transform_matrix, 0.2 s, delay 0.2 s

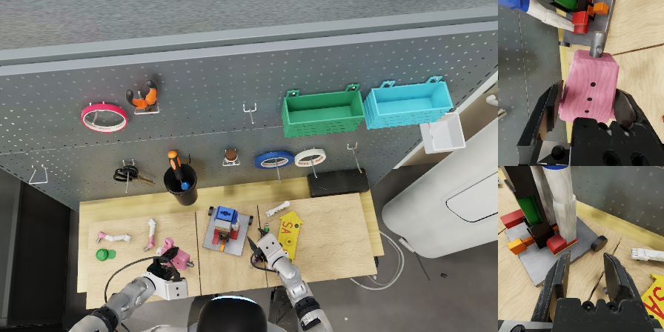R 296 -19 103, 68 60 -42, 65 -76 -2, 37. L 204 202 145, 66 -39 -64, -67 9 -74, 57. Camera 75 -10 1257, 36 2 -93, 8 -100 1
right matrix: 0.326 0.654 0.683 0.296 0.262 -0.756 0.599 -0.019 0.908 -0.016 -0.418 0.103; gripper: 0.037
left matrix: -0.341 -0.670 0.659 0.204 -0.918 0.085 -0.388 0.202 0.204 -0.737 -0.644 0.145; gripper: 0.057

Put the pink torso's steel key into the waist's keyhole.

right matrix: 0.325 0.654 0.683 0.296 0.262 -0.756 0.600 -0.019 0.909 -0.016 -0.417 0.103
left matrix: -0.776 -0.302 0.554 0.197 -0.628 0.455 -0.631 0.142 -0.062 -0.837 -0.543 0.162; gripper: 0.017
